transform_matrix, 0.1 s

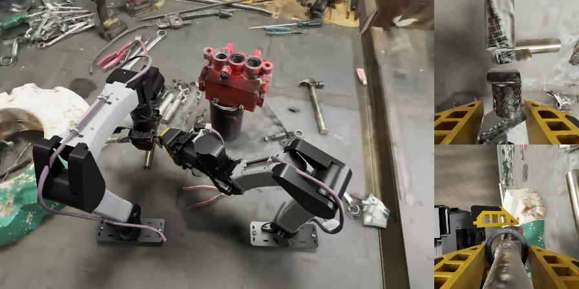R 225 128 184, 55 82 -15, -10 -11 -99, 40. L 235 185 170, 2 9 -100, 100 -7 1, 39. Camera -183 -32 854, 51 1 -86, 3 -100 0
right matrix: 0.828 -0.104 0.550 0.225 -0.560 -0.111 0.821 0.128 -0.024 -0.988 -0.150 0.184; gripper: 0.040
left matrix: 0.072 0.997 0.019 0.235 0.993 -0.073 0.089 0.185 0.090 0.013 -0.996 0.170; gripper: 0.039

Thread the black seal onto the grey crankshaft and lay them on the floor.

right matrix: 0.829 -0.104 0.549 0.224 -0.558 -0.113 0.822 0.128 -0.023 -0.988 -0.152 0.182; gripper: 0.058
left matrix: 0.079 0.997 0.010 0.234 0.995 -0.080 0.065 0.181 0.065 0.005 -0.998 0.170; gripper: 0.000
